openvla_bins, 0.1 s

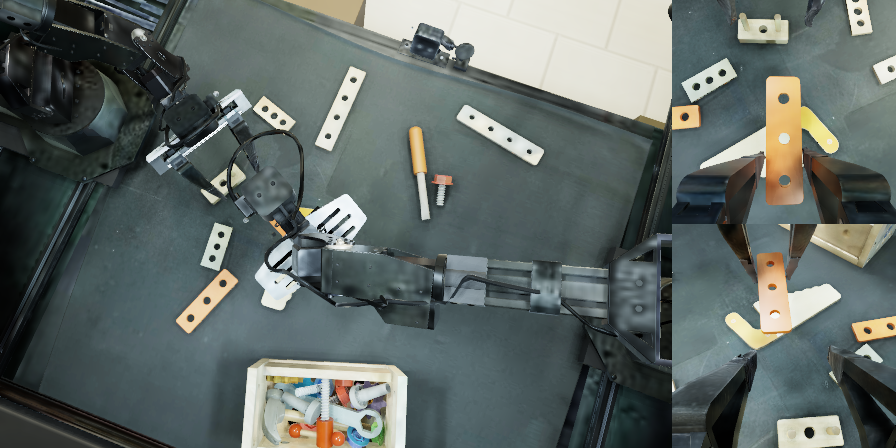R -138 -62 691, 54 74 40, -77 63 -11, 53. L -50 21 698, -26 -13 96, 74 -67 11, 30. Camera 779, 0 -18 -98

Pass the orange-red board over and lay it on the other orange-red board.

128 128 128 128 128 128 219 126 127 128 127 128 129 62
